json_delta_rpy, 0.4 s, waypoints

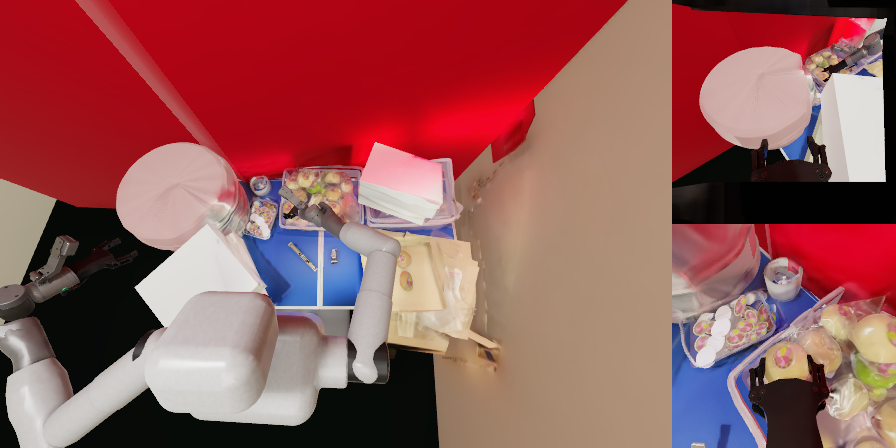R 530 69 53, 40 56 -73, 82 -58 0, 72. L 264 542 334, 69 -39 -61, -49 -87 0, 72. Camera 116 -165 1126, 30 2 -95, 4 -100 -1

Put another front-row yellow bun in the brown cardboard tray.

{"right": {"position": {"x": -2.0, "y": -0.5, "z": -3.6}, "rotation": {"roll": 0.0, "pitch": 0.3, "yaw": 0.3}, "grip": 0.84}}
